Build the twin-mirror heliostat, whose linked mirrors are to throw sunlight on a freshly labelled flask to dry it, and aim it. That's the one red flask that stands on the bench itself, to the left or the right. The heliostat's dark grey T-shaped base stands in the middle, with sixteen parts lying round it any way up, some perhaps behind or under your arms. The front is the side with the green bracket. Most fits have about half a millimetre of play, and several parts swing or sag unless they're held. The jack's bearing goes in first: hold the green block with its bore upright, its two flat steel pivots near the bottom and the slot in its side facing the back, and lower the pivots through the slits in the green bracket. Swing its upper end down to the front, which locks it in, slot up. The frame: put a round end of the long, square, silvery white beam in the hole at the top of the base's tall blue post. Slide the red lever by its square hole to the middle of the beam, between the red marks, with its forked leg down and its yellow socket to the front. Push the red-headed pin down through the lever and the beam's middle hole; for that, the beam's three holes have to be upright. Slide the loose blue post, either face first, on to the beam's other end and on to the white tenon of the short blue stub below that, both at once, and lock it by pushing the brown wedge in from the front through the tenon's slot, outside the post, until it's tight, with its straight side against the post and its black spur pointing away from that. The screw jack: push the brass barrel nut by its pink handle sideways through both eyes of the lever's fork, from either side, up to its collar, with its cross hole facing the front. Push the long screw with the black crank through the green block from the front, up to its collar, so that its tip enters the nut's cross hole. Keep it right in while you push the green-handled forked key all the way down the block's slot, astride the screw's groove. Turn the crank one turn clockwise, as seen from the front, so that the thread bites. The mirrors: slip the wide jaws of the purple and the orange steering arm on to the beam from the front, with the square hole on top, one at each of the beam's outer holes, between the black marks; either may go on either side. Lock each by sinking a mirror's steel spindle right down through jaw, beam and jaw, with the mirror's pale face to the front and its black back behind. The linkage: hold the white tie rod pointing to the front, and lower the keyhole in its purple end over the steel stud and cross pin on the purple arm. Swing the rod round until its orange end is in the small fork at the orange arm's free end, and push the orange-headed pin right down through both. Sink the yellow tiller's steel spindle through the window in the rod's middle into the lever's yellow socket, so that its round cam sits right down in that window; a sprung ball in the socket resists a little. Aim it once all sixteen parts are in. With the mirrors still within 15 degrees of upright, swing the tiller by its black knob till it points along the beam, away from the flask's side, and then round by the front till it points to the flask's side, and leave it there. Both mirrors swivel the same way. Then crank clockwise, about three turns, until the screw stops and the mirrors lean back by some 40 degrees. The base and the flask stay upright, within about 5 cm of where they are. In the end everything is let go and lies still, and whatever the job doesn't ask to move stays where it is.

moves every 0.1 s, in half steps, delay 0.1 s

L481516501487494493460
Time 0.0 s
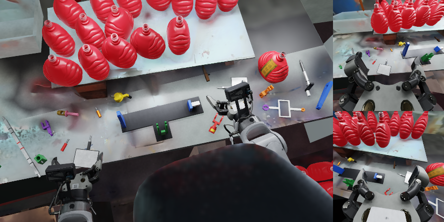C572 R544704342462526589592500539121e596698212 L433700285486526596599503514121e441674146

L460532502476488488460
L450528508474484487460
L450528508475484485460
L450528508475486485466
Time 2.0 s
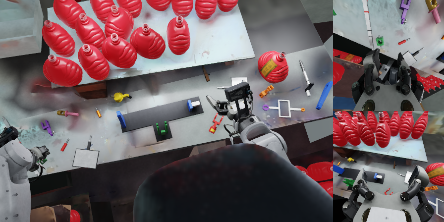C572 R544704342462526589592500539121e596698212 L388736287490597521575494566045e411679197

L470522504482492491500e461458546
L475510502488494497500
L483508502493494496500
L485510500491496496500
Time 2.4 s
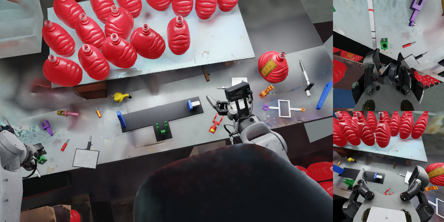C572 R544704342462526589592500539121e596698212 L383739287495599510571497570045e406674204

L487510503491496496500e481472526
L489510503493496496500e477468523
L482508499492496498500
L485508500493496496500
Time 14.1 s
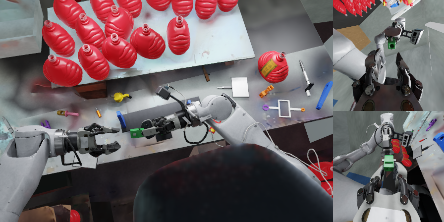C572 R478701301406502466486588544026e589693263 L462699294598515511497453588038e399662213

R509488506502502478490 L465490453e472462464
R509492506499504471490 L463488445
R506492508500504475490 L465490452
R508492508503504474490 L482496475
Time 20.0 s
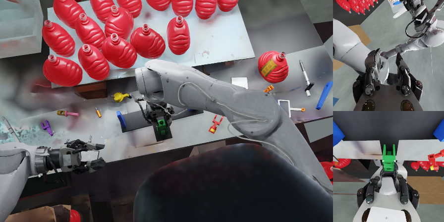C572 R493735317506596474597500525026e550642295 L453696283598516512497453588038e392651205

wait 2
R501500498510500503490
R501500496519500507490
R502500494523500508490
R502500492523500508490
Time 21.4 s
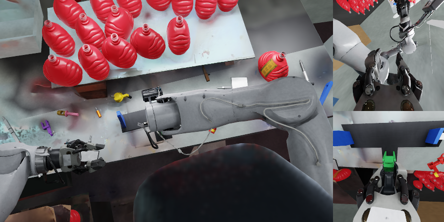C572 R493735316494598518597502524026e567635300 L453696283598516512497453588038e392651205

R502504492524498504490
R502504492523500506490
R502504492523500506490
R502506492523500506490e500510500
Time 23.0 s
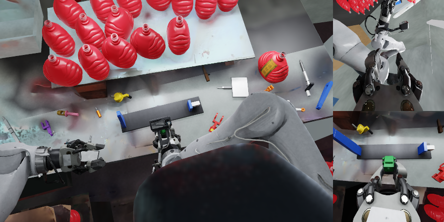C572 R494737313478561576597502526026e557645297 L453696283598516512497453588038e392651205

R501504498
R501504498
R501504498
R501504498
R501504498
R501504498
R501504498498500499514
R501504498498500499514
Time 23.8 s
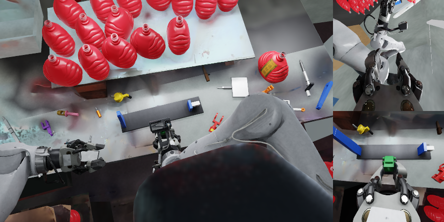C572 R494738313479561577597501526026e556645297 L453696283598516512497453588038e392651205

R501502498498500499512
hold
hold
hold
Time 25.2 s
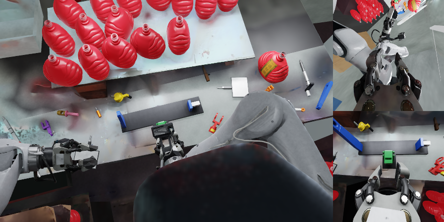C572 R497734307479562576597502525039e556642297 L446701283595529509507451587031e391649206

R562480502 L453528504506504524500
R565486513 L457524505505504522500
R570490518e531460508 L456526503504504524500
R576492524e533458509 L453526504506504524500
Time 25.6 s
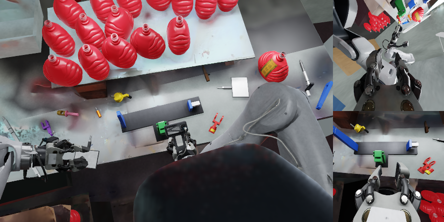C572 R508731308478562576596502526039e561636299 L437706283589544507518450585031e391647207

R549492517 L470516503504502516500
R551494518 L470516503502502515500
R561492518 L460526502503504519500
R579492523 L453528504504504524500
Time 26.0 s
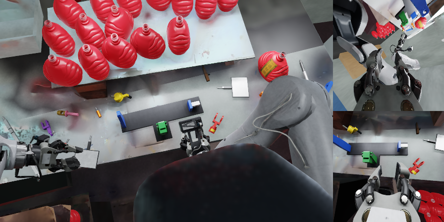C572 R519729312478561576596502527039e567630300 L430711284582556507527451583031e390646207

R554494516 L472516503502504515500
R525498509 L464520503506504518500
R503498503 L446534502507506529500
L456526503504504524500e497484505
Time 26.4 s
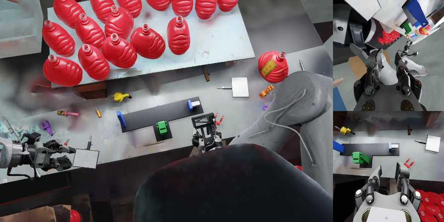C572 R527728314479562576597501526039e573626301 L422716284573568506537453580031e390644208

L458524503505504522500e497484505
L443532504507506529500
L454526502504504524500
L456524503504504524500
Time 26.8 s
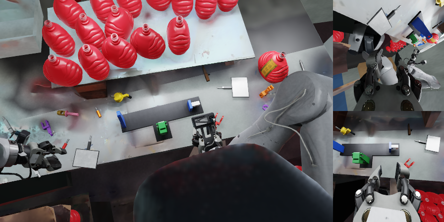C572 R527728314479561576597501526039e573626301 L412722285560580507548457577031e390642209

L444534502504504530500
Re488494499 L458524501505504522500
Re486494498 L460524502505506522500
L446532502507506529500
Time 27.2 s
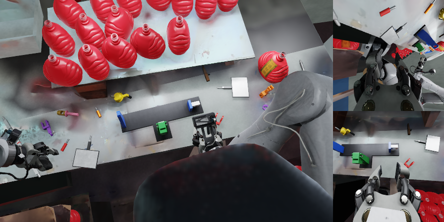C572 R528728314479561576597502526039e573626301 L402728285545589508557464574031e389641209

L461524500505504522500
L459526499503504521500
L446534502505506528500
L460526502505506522500
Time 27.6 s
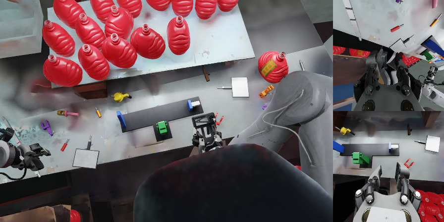C572 R528728314479561576597501526039e572625301 L391733286528595511566473570031e389641208

L461528498503506521500
L448534501505506528500
L461528498503504521500
Re486494498 L465526499503504519500
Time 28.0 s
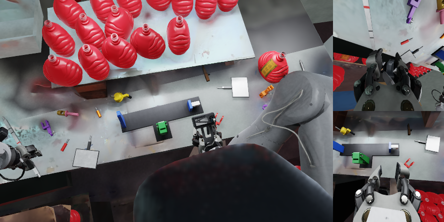C572 R528728314479561576597501526039e571625301 L381739286511598514572483567031e390642208

Re484494498 L458528501504506524500
L461530498503504521500
L480518499501502513500
L482514497501502511500
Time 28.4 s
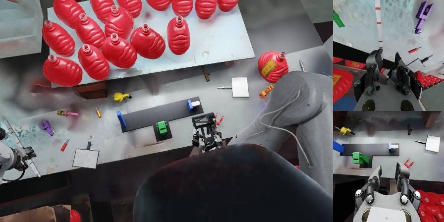C572 R528728314479561576597501526039e570624300 L374744287497599517576492564031e390643208

L479514501501502513500
L482516497501502511500
L485514500502502509500
L486512498500502508500
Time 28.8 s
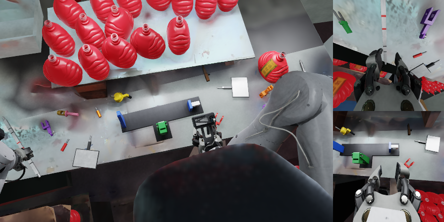C572 R528728314479561576597501526039e570624300 L370746287489598518577497563031e390644209

Re486494498 L488510499500502506500
Re484494498 L488510499500502506500
L486512498500502506500
L490510499500500506500e503514497
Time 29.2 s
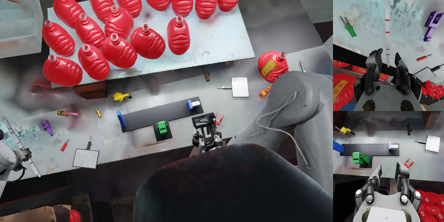C572 R528728314479561576597501526039e568623300 L367748287485597519578500562031e390644209

L496506499e503512497
hold
hold
hold
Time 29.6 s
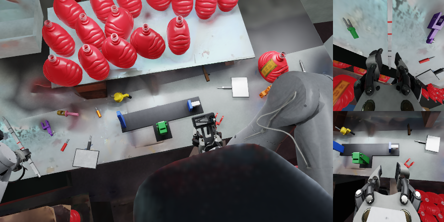C572 R528728314479561576597501526039e568623300 L366748287482596520578502562031e391646208

hold
hold
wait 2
L498514501501502498500
L497526503
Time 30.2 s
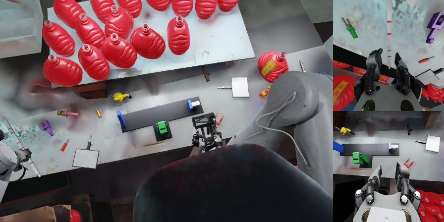C572 R528728314479561576597501526039e568623300 L366749287483597520578501562031e391646209

L494526500
L496522501
L496518501
L496516501
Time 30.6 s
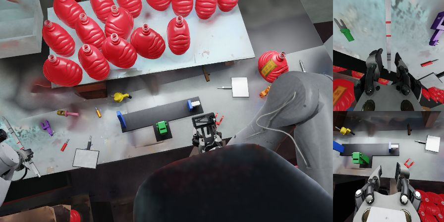C572 R528728314479561576597501526039e568623300 L366753288483597520579501561031e392649211

L498510501
L498510501
L496514501
L496516501
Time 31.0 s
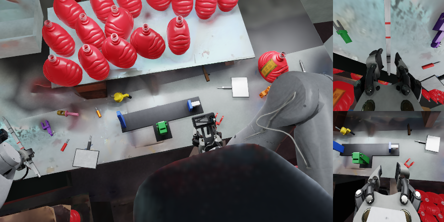C572 R528728314479561576597501526039e568623300 L365756289483597520579501561031e393650212

L496510499501500498469
L498504499501500498469
L497502497500498500482
L497500497500498500489
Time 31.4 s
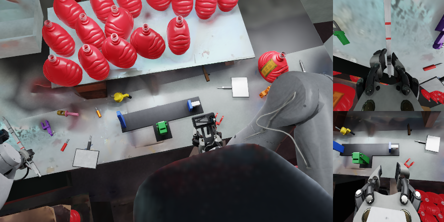C572 R528728314479561576597501526039e568623300 L365757289484597520579500561012e393651213

L497500497500500500489
L499500498500500500489
L498500499
hold
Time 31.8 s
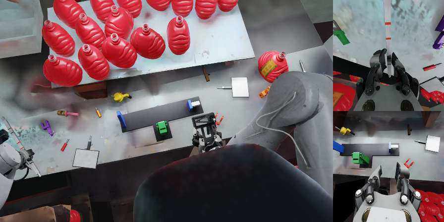C572 R528728314479561576597501526039e568623300 L365757289484597520579500561012e393650213

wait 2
L505470497499504502490
L513438497499506504490
L537416500497518510490
L561412495496530515490
L576412493495536517490
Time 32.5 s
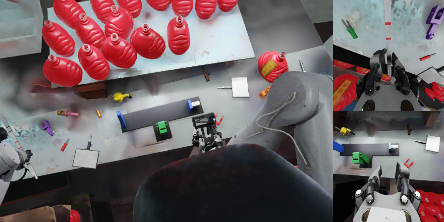C572 R528728314479561576597501526039e568623300 L369746287480596518583507555012e390644207

L574412493497536518490
L576414495498536516490
L576418493498534516490
L575424499497534518490
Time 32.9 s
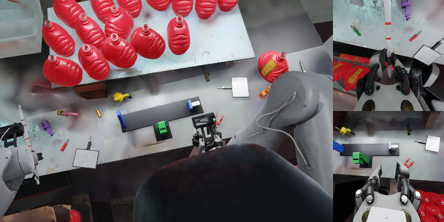C572 R528728314479561576597501526039e568623300 L384729284473594520593520532012e388636201

L574432503499534518490
L573440507502534517490e499500496
L573446507502536517490e499504502
L572454509502534517490
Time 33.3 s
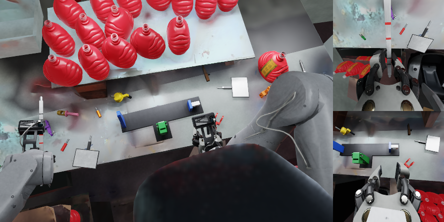C572 R528728314479561576597501526039e568623300 L398716284466590526594533510012e387634199

L571458513502534517490
L549472511502522509490
L548474513504522509490
L556470515504530516490
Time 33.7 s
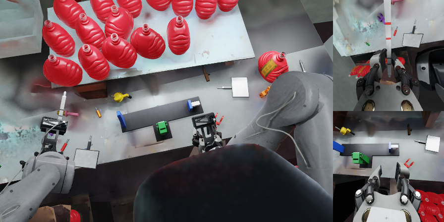C572 R528728314479561576597501526039e568623300 L409709285463586534590542492012e388634202

L549478511504524509490
L548480513503522511490
L558474517506528516490
L550482515504522509490
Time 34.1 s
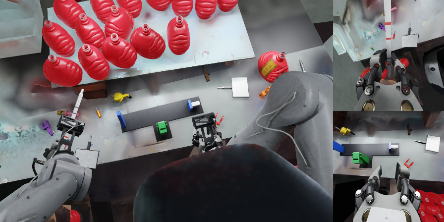C572 R528728314479561576597501526039e568623300 L418705287461582542583551478012e388635207

L548486515504522509490
L558482522509528515490e509496546
L576482526510534517490e514496557
L573484528511534520490
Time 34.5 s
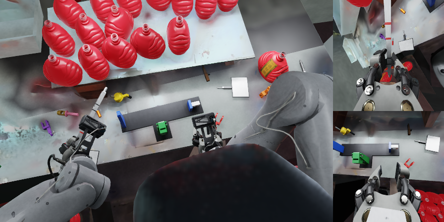C572 R528728314479561576597501526039e568623300 L429702291462576552573560466012e390636214

L547490517508522510490
L547496517506522508490
L557494527511528513490
L544498520508520510490e517492544
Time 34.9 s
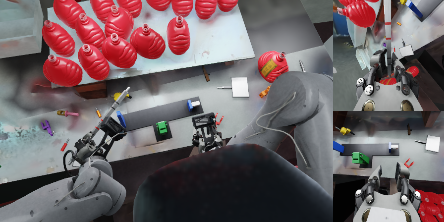C572 R528728314479561576597501526039e568623300 L440701295465569564560569458012e393637223

L544502520508518510490e520492549
L555500533515524514490
L546502522510518511490
L542510521510518511490
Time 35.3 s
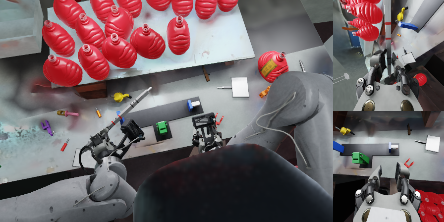C572 R528728314479561576597501526039e568623300 L450701300470561573547576455012e397637232

L553510535515524512490
L545512524510518509490
L543516526510516509490
L550518536515522512490
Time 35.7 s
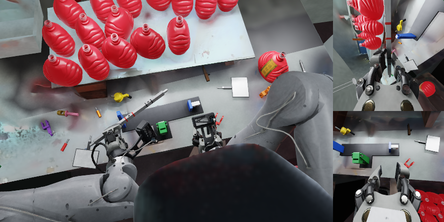C572 R528728314479561576597501526039e568623300 L458703305476553581536583457012e402640239

L546520531513518512490
L541526532512516509490
L546532539516518510490
L544534538516516510490
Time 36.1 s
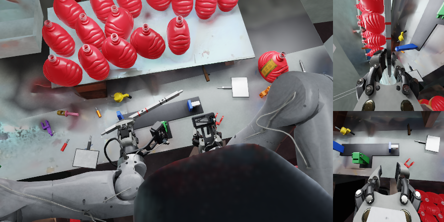C572 R528728314479561576597501526039e568623300 L467708313483542589523589462012e408645245

L544540538514514510490
L543540542516514508490e536556505
L541542542516514508490e533560498
L524532525509508504490
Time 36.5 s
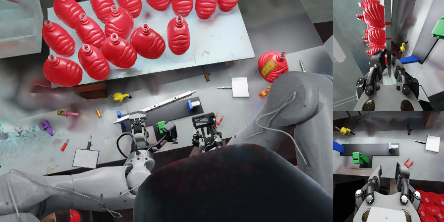C572 R528728314479561576597501526039e568623300 L476715321491530595513595471012e416653248

L523522523509508504490
L526520527511508505490
L524524525509508504490
L522518520507506504490e519530492
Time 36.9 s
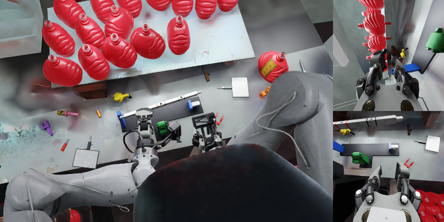C572 R528728314479561576597501526039e568623300 L480721326495524597508597477012e421659249

L517512515507504504490e513528489
L513510512506504502490
L512506509
L502504509504502501490
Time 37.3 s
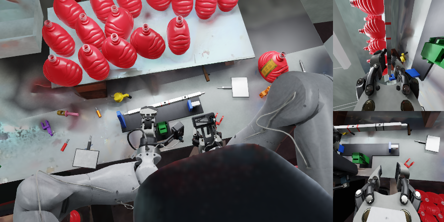C572 R528728314479561576597501526039e568623300 L483724329498520598504598480012e424664248

L498506506504504501490
L494508507504504501490
L492508506504504501490
L493506504
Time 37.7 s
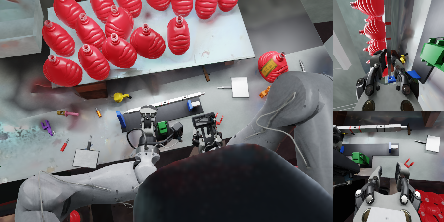C572 R528728314479561576597501526039e568623300 L483726330500518598503598482012e425664248

Le498510491
Le498508491
L501496502
L501494502
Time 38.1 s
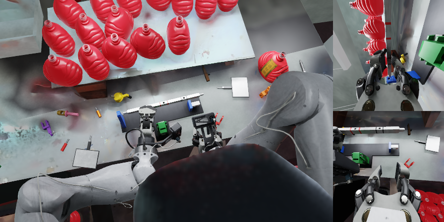C572 R528728314479561576597501526039e568623300 L482727330501517598503598483012e424666246

L501496502
L501496502
L501496502
hold
hold
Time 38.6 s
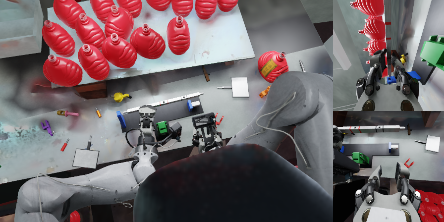C572 R528728314479561576597501526039e568623300 L482726331501517599503599483012e424665246

hold
L495500497
L492500492
L492500492
L489502493
L487500494498500499490
